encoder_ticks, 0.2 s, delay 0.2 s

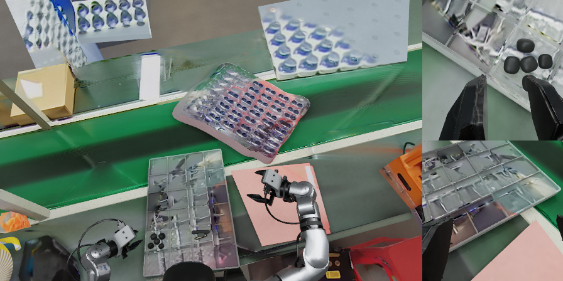R joints -57 -76 49 28 62 5 66, 346 -196 212, 37 78 -50, 90 -44 -1, 80. L joints 7 50 26 -24 -3 34 -77, 218 219 108, 39 -57 -73, -84 -54 -3, 30. Camera 63 -43 1138, 45 -2 -90, -7 -100 -1
1399,1186,2606,2365,2755,2107,2803,80,2123,2614,2346,1776,2013,2440,1167,30

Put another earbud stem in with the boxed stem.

1399,1186,2606,2365,2755,2107,2803,80,2124,2616,2352,1793,2005,2431,1164,29
